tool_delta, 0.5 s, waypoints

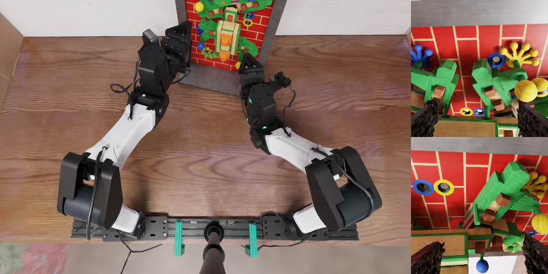R 119 647 463, -9 10 99, 10 99 -9, 62. L -55 563 501, 39 6 92, 7 -100 4, 60. Camera 873, -1 94 34, 100 1 0

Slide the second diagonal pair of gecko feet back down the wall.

R506422482501502500499 L489421508511501503502
